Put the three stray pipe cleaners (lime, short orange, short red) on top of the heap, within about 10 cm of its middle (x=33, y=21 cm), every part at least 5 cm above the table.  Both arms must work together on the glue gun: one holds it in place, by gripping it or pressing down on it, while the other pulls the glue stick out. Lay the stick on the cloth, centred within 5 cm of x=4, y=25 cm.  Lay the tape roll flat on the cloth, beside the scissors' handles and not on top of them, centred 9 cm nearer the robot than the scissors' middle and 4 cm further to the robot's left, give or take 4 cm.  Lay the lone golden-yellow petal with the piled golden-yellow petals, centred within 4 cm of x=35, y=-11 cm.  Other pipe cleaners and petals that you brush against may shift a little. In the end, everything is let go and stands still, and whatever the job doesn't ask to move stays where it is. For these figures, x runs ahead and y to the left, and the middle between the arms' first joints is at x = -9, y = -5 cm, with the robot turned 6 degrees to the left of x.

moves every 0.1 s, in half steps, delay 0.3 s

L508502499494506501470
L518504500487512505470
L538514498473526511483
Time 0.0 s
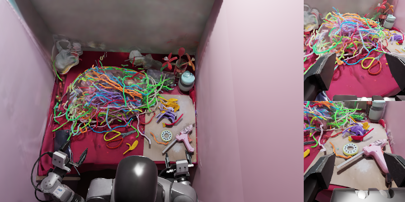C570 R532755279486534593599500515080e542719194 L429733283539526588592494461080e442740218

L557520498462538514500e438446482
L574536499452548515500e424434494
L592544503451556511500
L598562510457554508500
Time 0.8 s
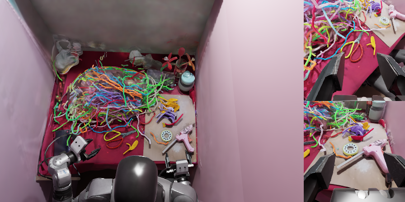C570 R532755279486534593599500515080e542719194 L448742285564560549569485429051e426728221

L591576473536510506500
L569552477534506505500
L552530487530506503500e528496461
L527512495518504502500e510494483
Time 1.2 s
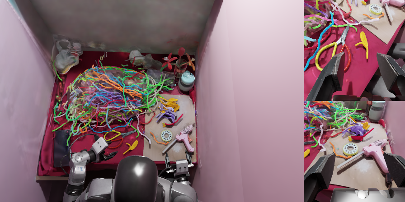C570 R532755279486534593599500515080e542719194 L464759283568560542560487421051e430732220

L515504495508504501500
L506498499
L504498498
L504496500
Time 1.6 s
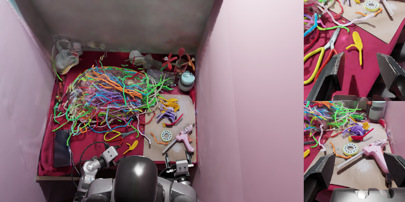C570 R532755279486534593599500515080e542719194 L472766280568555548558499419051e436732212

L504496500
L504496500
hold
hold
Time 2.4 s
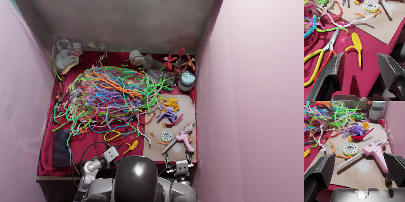C570 R532755279486534593599500515080e542719194 L473765280568555548558500418051e436732212

L513544507500498498486
L516552506
L514546503
L508536501
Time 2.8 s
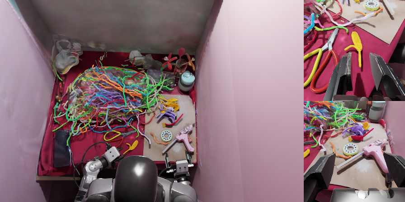C570 R532755279486534593599500515080e542719194 L473768280568555548558500419026e437733213

L504520500
L502508498
L504502500
L502500500
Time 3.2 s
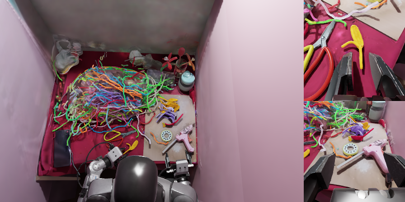C570 R532755279486534593599500515080e542719194 L475775281568555549558500419025e439736214

hold
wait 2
L502500500500498500475
L500500500500498500475
L500500500500500500489
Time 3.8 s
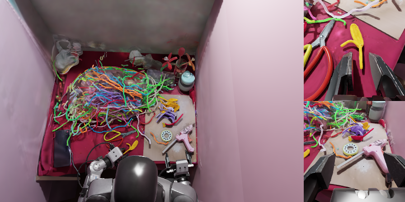C570 R532755279486534593599500515080e542719194 L475776281568555549558500419025e439736214

hold
hold
hold
L500482500
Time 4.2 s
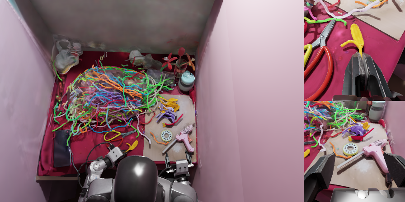C570 R532755279486534593599500515080e542719194 L475776281568555549559500419003e439736214

L502464500
L511444513500498498498
L522434524501496494498
L547446549501496490498
L569460569503496488498
L594474580497494488498
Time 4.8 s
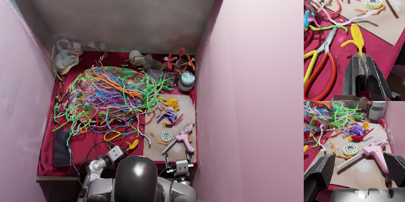C570 R532755279486534593599500515080e542719194 L477769283568555550559501419003e439736216

L602480583493494489498
L608484581488494497498
L611488578484494502498
L606498583481492512498
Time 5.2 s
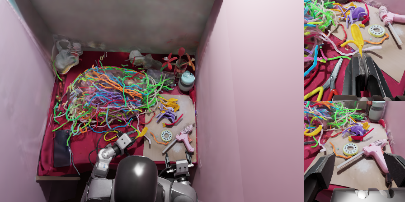C570 R532755279486534593599500515080e542719194 L487761295570547553561499421003e442744228

L601510591480490518498
Re500500500 L560518558486494517498e563472573
Re500500500 L522520520491498511498e521486530
L532514543495494514498
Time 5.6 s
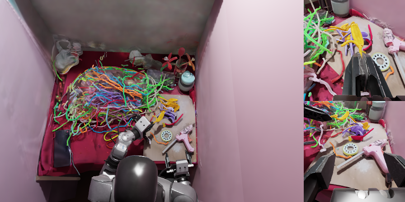C570 R532755279486534593599500515080e542719194 L510755314568549554564494424003e459747254

L568506583494492518498
Re500500500 L558506566497494514498e556448558
L531526551495492514498
L529526549497492512498
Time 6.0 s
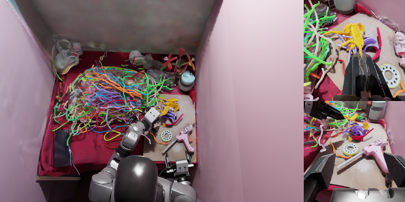C570 R532755279486534593599500515080e542719194 L517758323561558553568495427003e468742264

L534528540499496508498
L520536520
L511520509
L513496507
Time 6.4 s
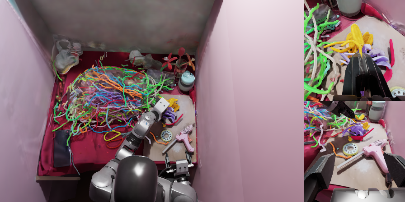C570 R532755279486534593599500515080e542719194 L524763333553565554572499431003e476734272

L514488503
L514484501
L514484501
L514484501
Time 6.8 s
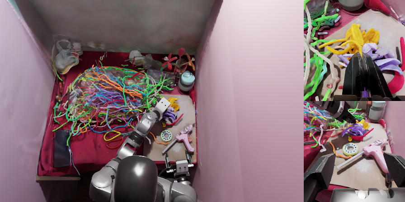C570 R532755279486534593599500515080e542719194 L524768335551566555573500432003e477733273

L512486503
L508490501
L506494501
L504494500
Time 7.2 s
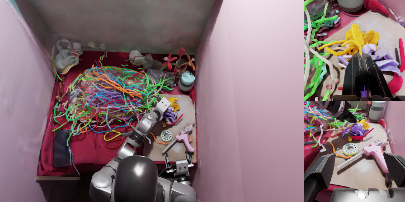C570 R532755279486534593599500515080e542719194 L525768335551566555573500432003e478733273

L502496500
hold
hold
hold
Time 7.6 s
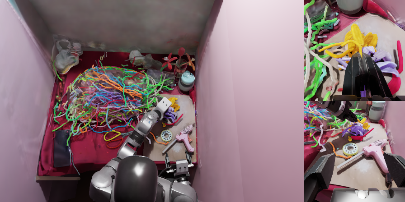C570 R532755279486534593599500515080e542719194 L525767335552566555573500431003e478732273

hold
L500500500500500500540
L500500500500500500540
L496482498500500500537
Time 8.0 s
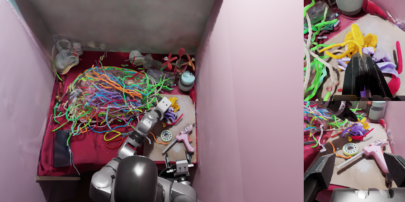C570 R532755279486534593599500515080e542719194 L526766335552565555573500431003e478732273

L494464495500500500517
L493458485500510504506
L490464477499518508500
L488474457498540516500
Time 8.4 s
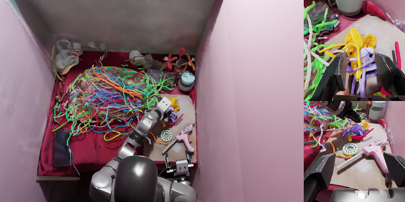C570 R532755279486534593599500515080e542719194 L526764335552565555572500431046e477732273

L491486435498556520500
L483498412495570528500
L485504394493578531500
L478516383488582535500
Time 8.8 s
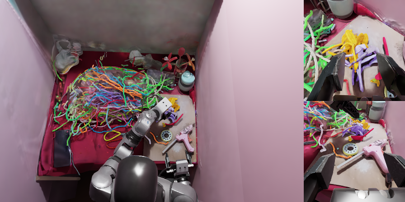C570 R532755279486534593599500515080e542719194 L523759330556569546560504420050e473731276

L470530376486582537500
L470540382487578531500
L470544394489574527500
L479536426492556517500
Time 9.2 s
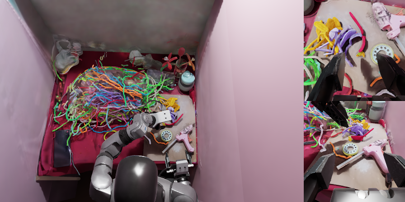C570 R532755279486534593599500515080e542719194 L519760312556582515516508402050e462728280

L485524454497538512500
L492508483500518504500
L498498502
L501492512
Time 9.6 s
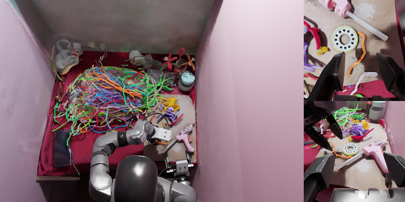C570 R532755279486534593599500515080e542719194 L515767294542590488472500404050e457726282

L500492516502494496500
L502492516502494496500
L502492518502494496500
L500492516502494498500
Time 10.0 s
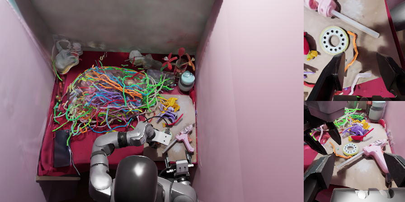C570 R532755279486534593599500515080e542719194 L514769291539591484465498406050e456725282

L501494510
L499498506
L500500504
hold
hold
